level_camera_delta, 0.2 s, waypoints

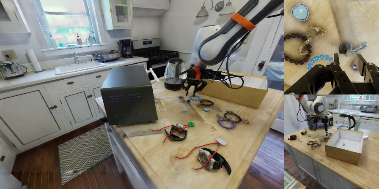R 266 326 593, -6 99 10, -97 -8 22, 34. Camera 382, -3 47 88, 100 6 0

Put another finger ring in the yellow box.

R497518499494501497499
